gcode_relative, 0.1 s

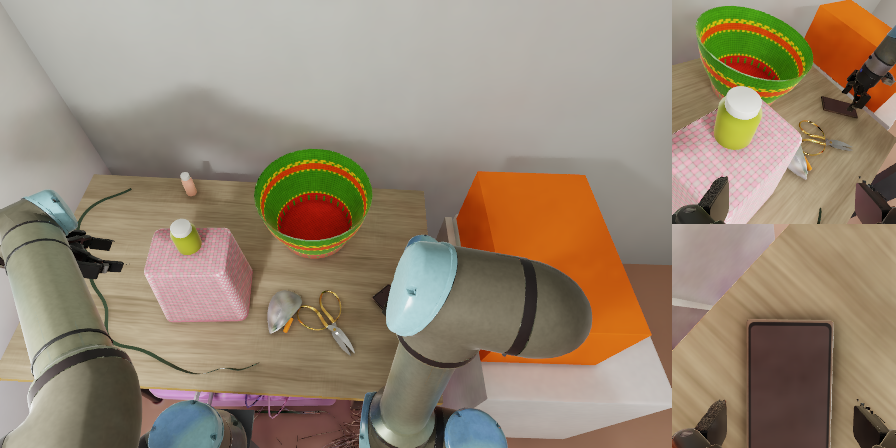R 368 -190 42, 1 0 -100, -67 75 -1, 88. L 307 445 388, 29 -68 -67, -71 -62 32, 88. Camera -102 4 1124, 57 0 -82, 3 -100 2

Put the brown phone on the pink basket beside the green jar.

T1 G91 G1 X-0.3 Y-0.3 Z-5.0
T2 G91 G1 X0.0 Y0.0 Z0.0 A0.0 B0.0 C0.0 S87.2
